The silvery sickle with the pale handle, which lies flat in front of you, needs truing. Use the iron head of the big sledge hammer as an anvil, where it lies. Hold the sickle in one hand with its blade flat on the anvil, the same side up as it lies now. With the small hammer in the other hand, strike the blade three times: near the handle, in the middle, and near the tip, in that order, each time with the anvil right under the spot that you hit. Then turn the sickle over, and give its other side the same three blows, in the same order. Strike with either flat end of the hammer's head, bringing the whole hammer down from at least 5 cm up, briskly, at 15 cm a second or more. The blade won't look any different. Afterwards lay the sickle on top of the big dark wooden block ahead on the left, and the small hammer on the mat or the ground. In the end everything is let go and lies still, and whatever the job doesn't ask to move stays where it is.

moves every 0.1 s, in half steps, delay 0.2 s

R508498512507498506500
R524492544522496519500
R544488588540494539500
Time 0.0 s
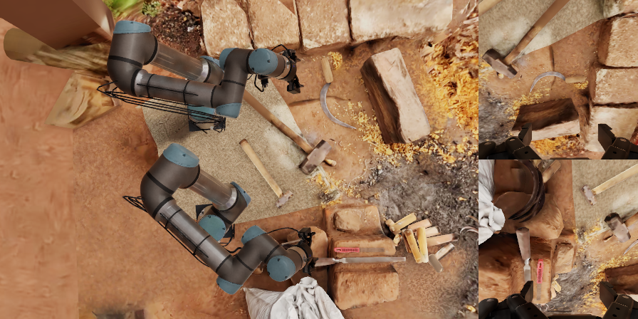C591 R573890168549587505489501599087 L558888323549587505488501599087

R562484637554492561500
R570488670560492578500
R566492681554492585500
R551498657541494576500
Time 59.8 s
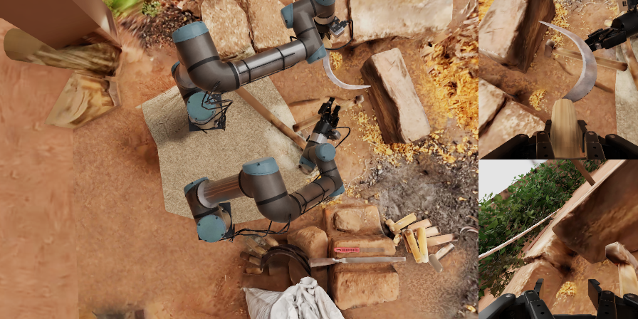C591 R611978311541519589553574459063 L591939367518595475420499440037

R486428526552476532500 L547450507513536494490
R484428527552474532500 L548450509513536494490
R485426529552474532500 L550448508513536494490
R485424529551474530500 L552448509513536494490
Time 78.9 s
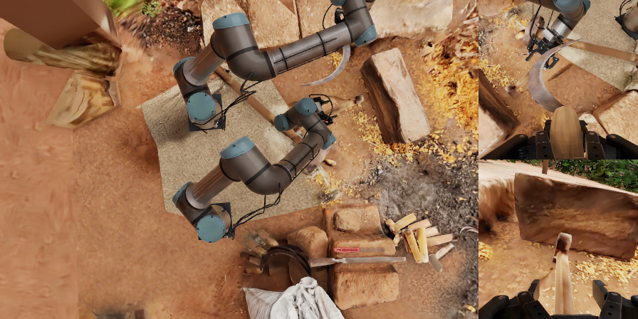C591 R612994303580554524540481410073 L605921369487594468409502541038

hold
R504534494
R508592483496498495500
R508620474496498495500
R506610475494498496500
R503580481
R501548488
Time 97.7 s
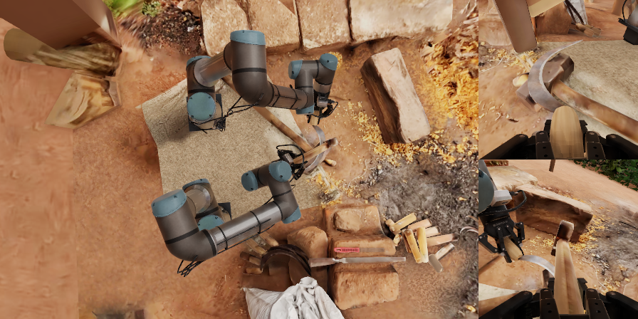C591 R571949246573564526552474419034 L587989287492568427401500511038

L498568505494498496490
L497540503
L499520503
L499510503
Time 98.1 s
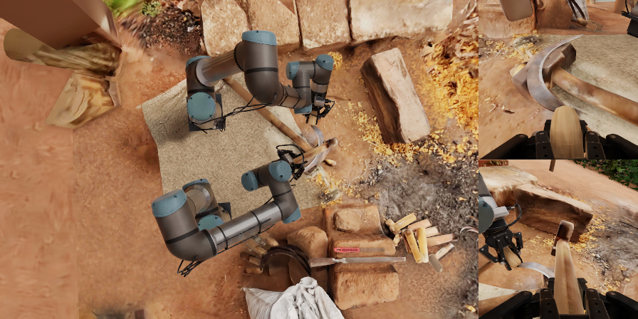C591 R571949246573564526552474419034 L587999288493565425401502510038

L501504502
hold
hold
hold
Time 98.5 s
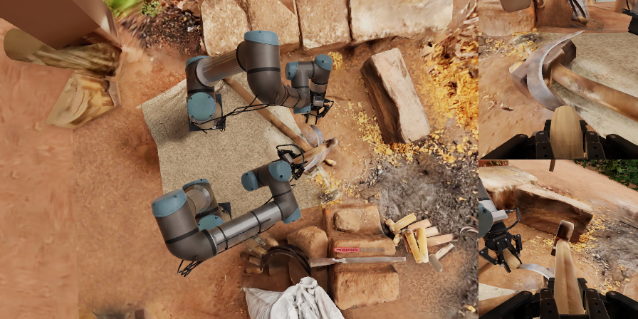C591 R571949246573564526552474419034 L587999288494565424401502510038

hold
R501518493
R500562471500498500490
R493618442498494501490
R479668415498492501490
R461690404499490498490
R444682409501490497490
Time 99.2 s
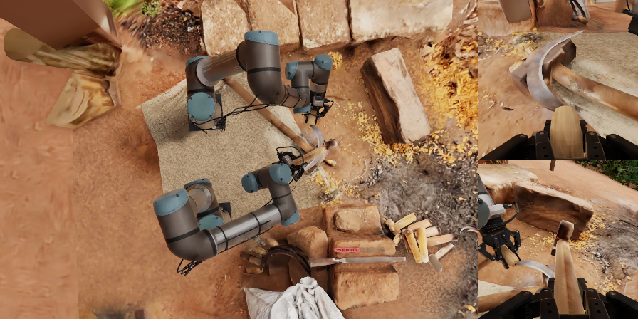C591 R571957242572564526553473419034 L587999288494565424401502510038

R442646430501492497490
R453598453501494497490
R466560474
R478534486
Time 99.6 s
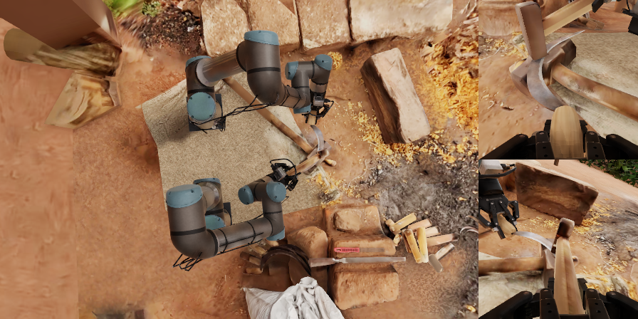C591 R566977231572563529556473421034 L587999288494565424401502510038

R486518493
R490510498
R493506499
R494506501
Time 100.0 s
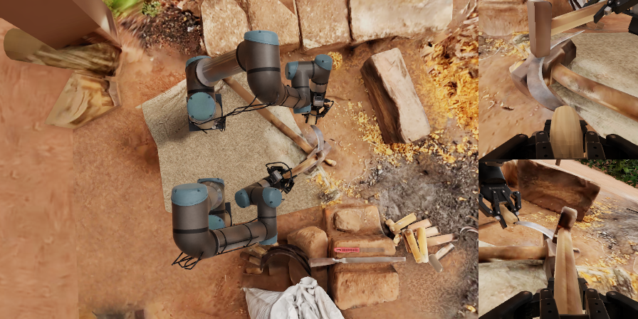C591 R564981230572562530556472422034 L587999288494565424401502510038

R496504500
R496502502
hold
hold
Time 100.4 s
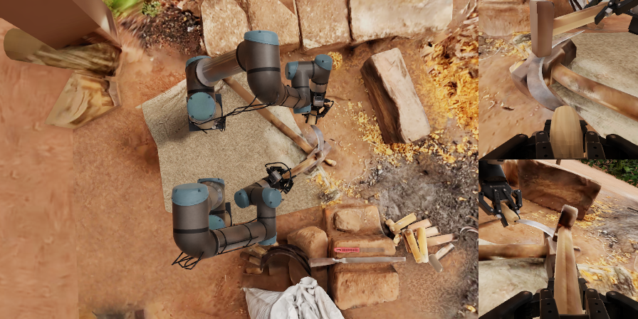C591 R563982230572563530556473422034 L587999288494565424401502510038

hold
R502488505
R504478509
R507468515
R510458517
R512458517
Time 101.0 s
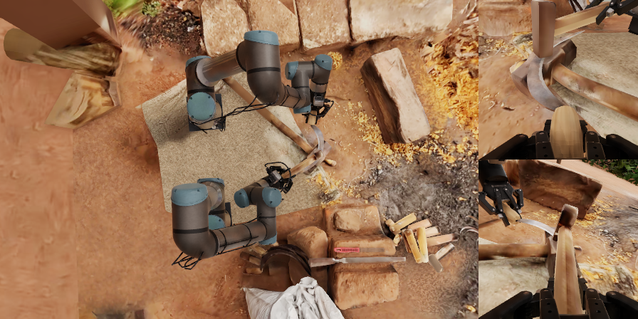C591 R563981230571563530557473422034 L587999288494565424401502510038

R511460515
R510466513
R509470511
R511470510
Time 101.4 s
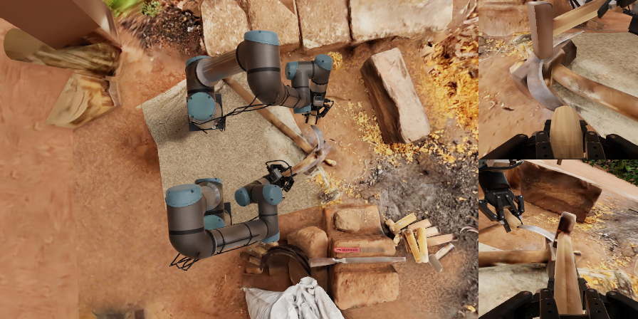C591 R563976232571563530557473422034 L587999288494565424401502510038

R511470510
R512464512499498498490
R513460514499496498490
R511466510
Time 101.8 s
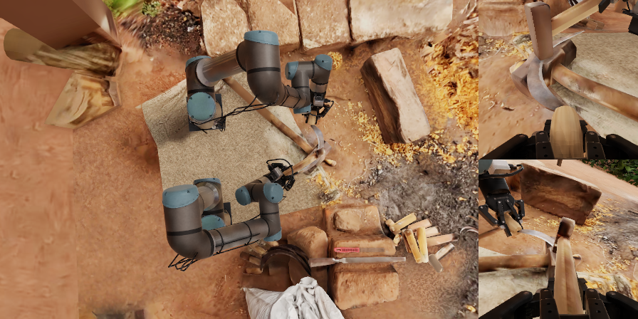C591 R564974234571563530557473422034 L587999288494565424401502510038

R521432523502490499490 L519474533503494501490
R534398537502486499490 L537448567503488503490
R549364546502480499490 L554422596505484502490
R561340552502478499490 L566406617506480504490
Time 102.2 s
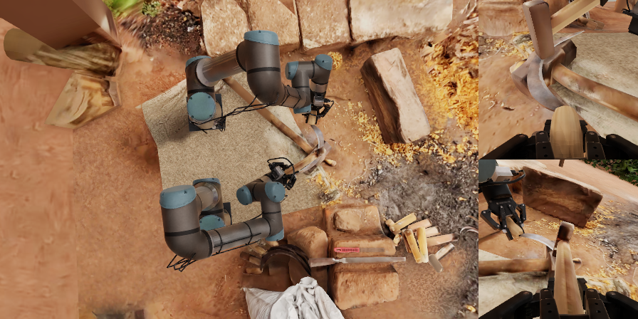C591 R565968236570564532559474424034 L588999290494565425400502509038

R551370540502482499490 L554422594503484503490
R537406527501488497490 L537444567503488501490
R523442516501492497490 L520466539501492502490
R514468507 L509482520
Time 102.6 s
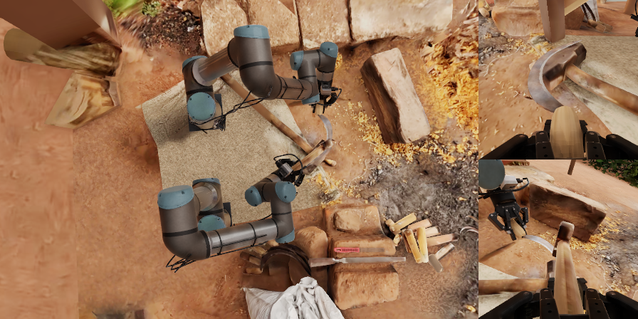C591 R571952241567564538565474429034 L595990302499567426400500502038

R511482504 L504490509
R507488501 L502496505
R507492501
R504494500
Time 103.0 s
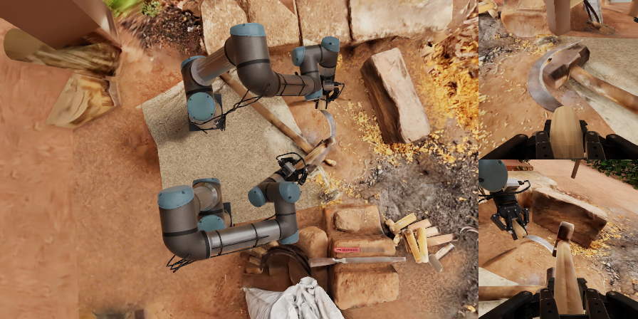C591 R572949242566564539567474430034 L596988304500567426400500500038

hold
hold
hold
hold
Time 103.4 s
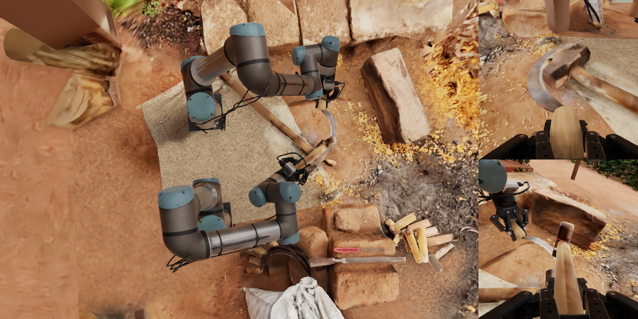C591 R573948242567563540566474430034 L596988304500567426400500500038

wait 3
R497504499 L506530508497500499490
L518588529494496501490
L523618540491494500490
L522604538494494501490
L515576528496496500490
L507544516
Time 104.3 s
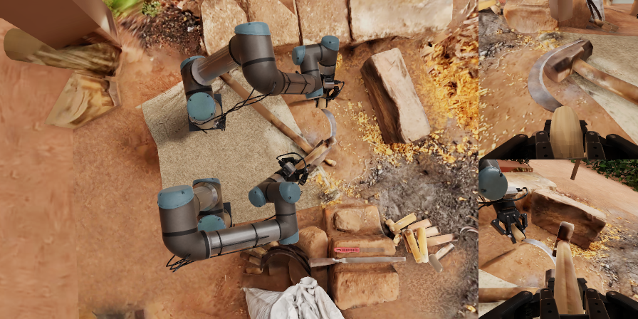C591 R573949242567563539566474430034 L598997307501565424400500498038

L504522509
L502510505
L502504504
hold
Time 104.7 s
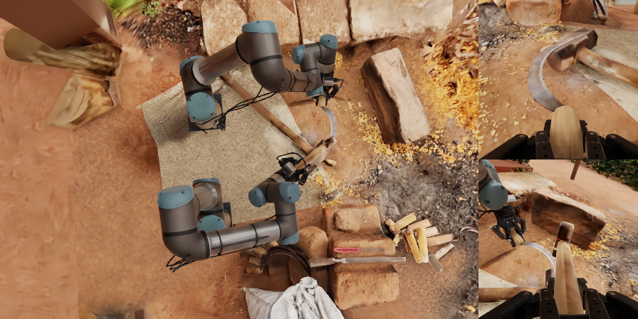C591 R573949242567563539566474430034 L599999309502564424400500498038

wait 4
R502522490
R502580466501500502490
R493650435502498504490
R474700413504498505490
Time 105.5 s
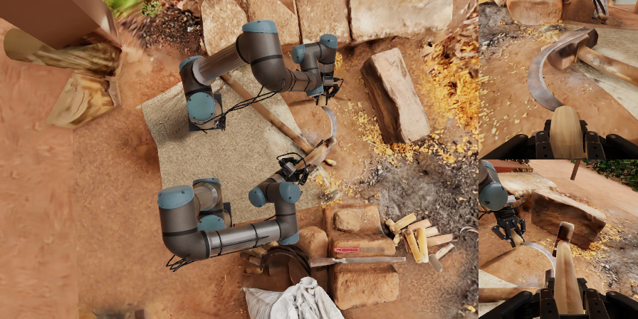C591 R573950241567563540566474430034 L599999309502564424400500497038

R453710411506498504490
R447676427507500501490
R454620453506500499490
R466570474
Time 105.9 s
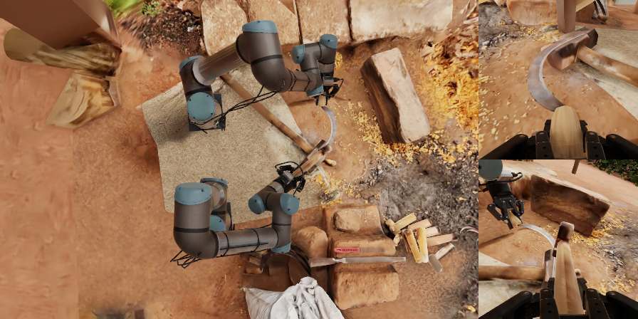C591 R571973231566563541567476430034 L599999309502564424400500497038

R475538489
R483520497
R488512499
R492508501
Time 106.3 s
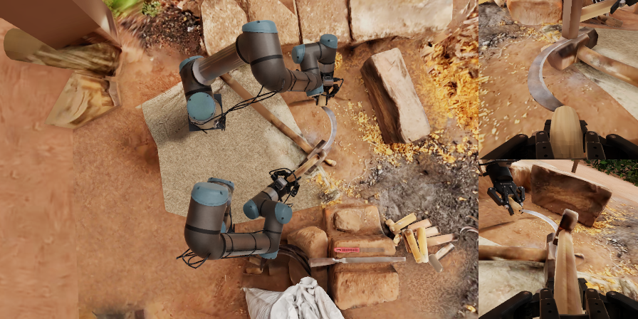C591 R568981228567562542567476430034 L599999309502564424400500497038

R492508501
R492506501
R492506501
R496494506
R502484510500500500490
R503478512
R506472517
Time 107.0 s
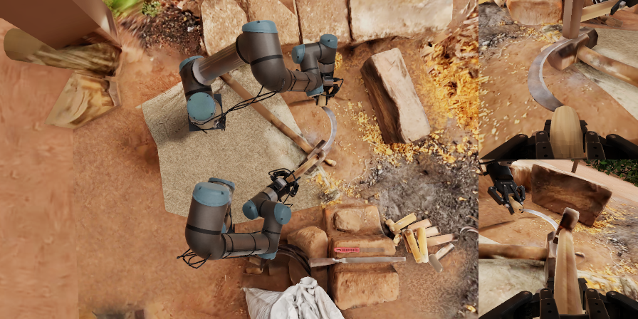C591 R567981228566562542567476430034 L599999309502564424400500497038

R507468521
R504476518
R504478518
R503480516
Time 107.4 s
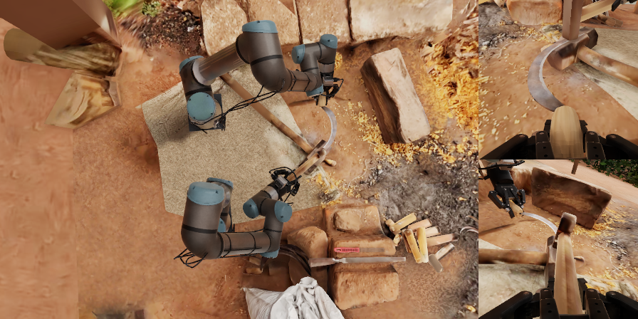C591 R568977230567561542567476430034 L599999309502565424400500497038

R501482517
R501484517
R501484517
R501482517
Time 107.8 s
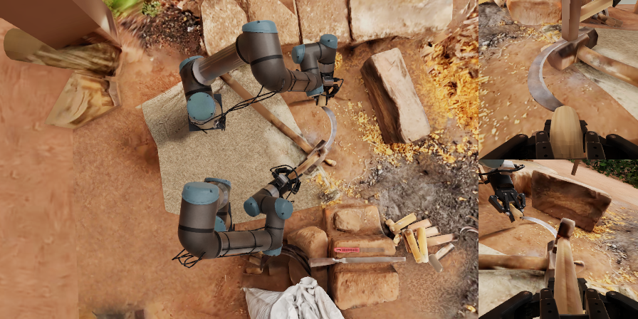C591 R569975232567561542567475430034 L599999309502565424400500497038

R504478523
R503474527
R509456549502504499490 L526464508
R516436570503506497490 L552430518
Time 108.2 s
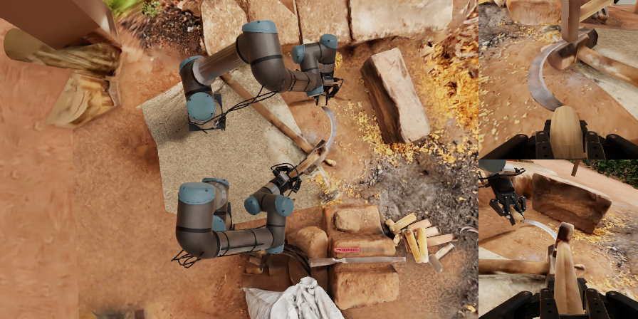C591 R569972234567562542567476430034 L599999309502564424400500497038

R523418590504510494490 L579398528498490501490
R526408607506512493490 L597374535499478503490
R529400618505514491490 L606364540497466503490
R531398627505514491490 L611360542498456505490
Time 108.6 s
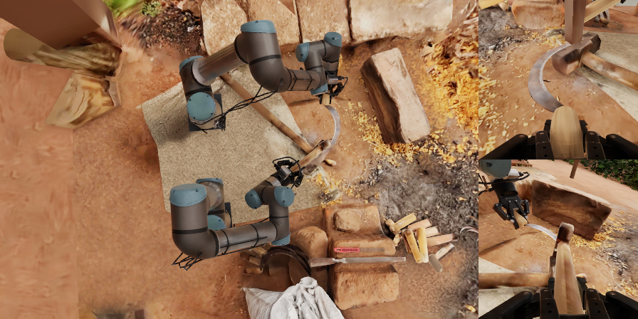C591 R572965242569560541564475428033 L606995311503564423400500496038

R523422599504510494490 L586392534497464503490
R523422604504510494490 L588392535497460503490
R525420607504510494490 L591390536497458503490
R528414619504510494490 L600380542498456505490
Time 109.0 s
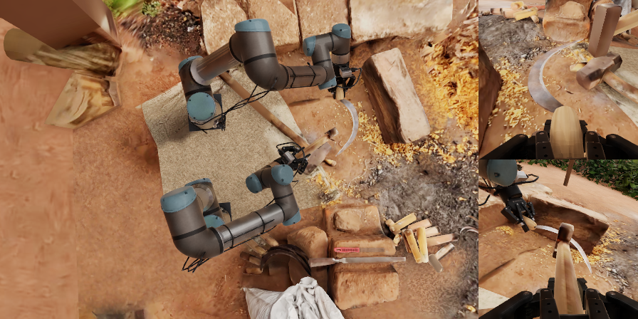C591 R575954256573557538560475424033 L617980316514564424402497480038

R531406631504512494490 L608370545496452506490
R532402639504512494490 L614364549496452506490
R525424607503508497490 L588394539497464503490
R524424610503508497490 L591394540497464503490
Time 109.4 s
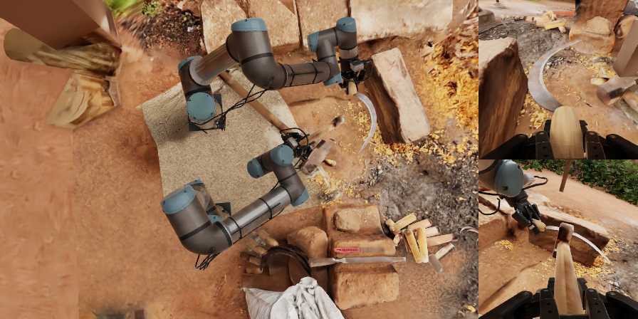C591 R579943270576555536556474421033 L630966320526563427408494462038

R518448578503506497490 L563424528498474501490
R511464554 L545446521500482500490
R506480532 L526466514500490500490
R503490516 L515480509
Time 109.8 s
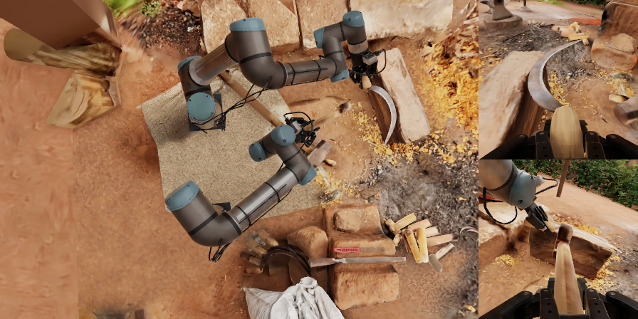C591 R582935282578553534553475419033 L639955324535563430414492450038

R501496508 L507488506
L504492505
L502496504
hold
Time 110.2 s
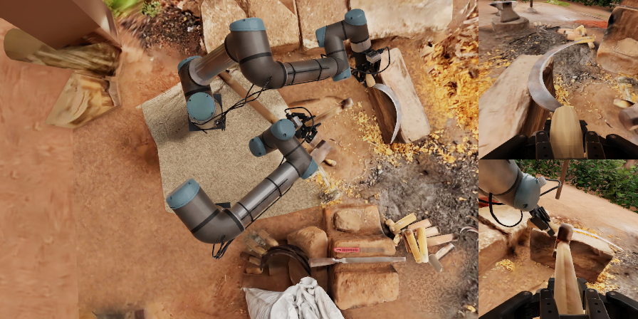C591 R582933284578552534552475419033 L641953325536563431415492448038

R500502496
R500502496
R498502496
hold
hold
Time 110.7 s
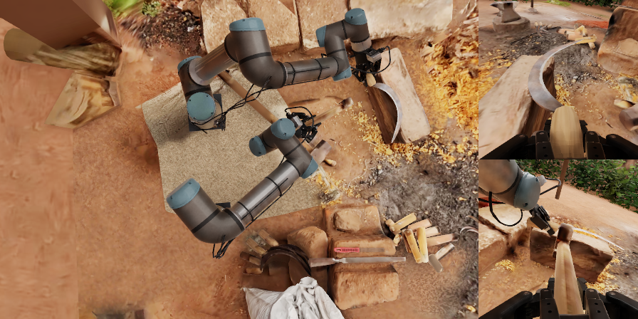C591 R582934284578553534552475419033 L641953325536563431415492448038

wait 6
L515506504503500501490
L556520521508500503490
L603542539513500505490
L642564556519500507490
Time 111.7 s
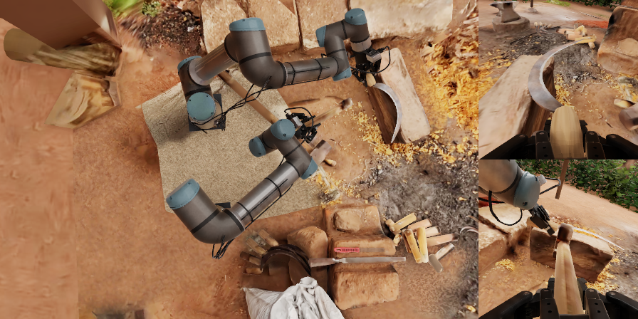C591 R582934284578552534552475419033 L642953326536563432415493448038

L653576562521500508490
L632570554519500507490
L594552539513500505490
L556534523508500503490
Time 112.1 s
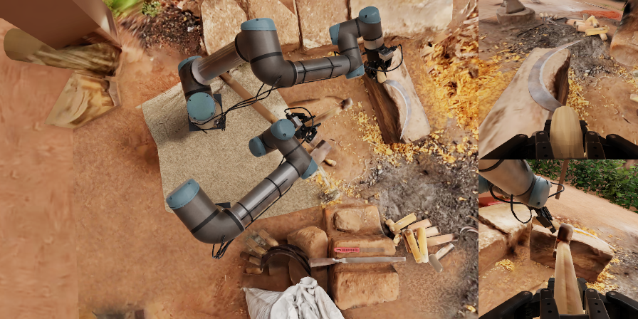C591 R582933284578552534552475419033 L658960332534569437415494448038

L530520513
L516512506
L508506503
L504504500
